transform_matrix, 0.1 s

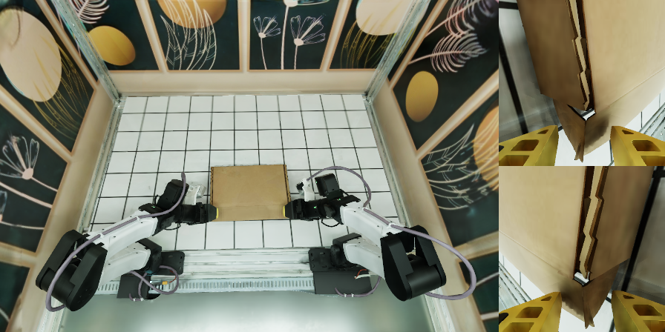R 157 -149 36, 14 69 -71, 16 -72 -67, 37. L 153 119 40, 17 -69 -70, -13 -73 68, 36. Camera -165 5 951, 49 -2 -87, -2 -100 1
right matrix: 0.977 0.160 0.140 0.157 0.019 -0.722 0.692 -0.149 0.212 -0.674 -0.708 0.036; gripper: 0.037
left matrix: 0.977 -0.126 0.175 0.153 0.029 -0.726 -0.687 0.119 0.214 0.676 -0.705 0.040; gripper: 0.036

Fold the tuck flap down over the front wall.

right matrix: 0.968 0.187 0.167 0.160 0.018 -0.717 0.696 -0.151 0.250 -0.671 -0.698 0.036
left matrix: 0.968 -0.158 0.196 0.153 0.019 -0.728 -0.685 0.121 0.251 0.667 -0.702 0.036; gripper: 0.037
